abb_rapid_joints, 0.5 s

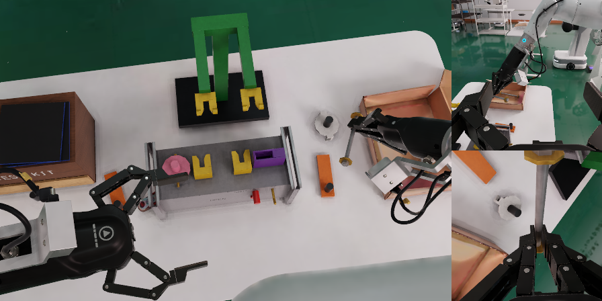R joints 78 -47 -32 60 -104 -65 -55, 581 -263 168, 50 37 -78, 46 65 60, 8. L joints -62 36 17 -74 42 85 -10, 359 47 462, 16 -98 -9, -99 -16 0, 103. Camera 253 27 980, 34 -3 -94, -8 -100 0
T_ROB_R: MoveAbsJ [78.1,-47.0,-31.7,60.2,-103.7,-65.0,-55.3], vmax, fine, tool0;
T_ROB_R: g_MoveTo 8.0;
T_ROB_L: MoveAbsJ [-62.2,36.0,17.1,-73.9,41.8,85.2,-10.0], vmax, fine, tool0;
T_ROB_L: g_MoveTo 103.2;

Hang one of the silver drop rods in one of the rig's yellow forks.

T_ROB_R: MoveAbsJ [70.4,-49.2,-25.3,67.8,-95.7,-63.1,-26.8], vmax, fine, tool0;
T_ROB_R: g_MoveTo 0.0;
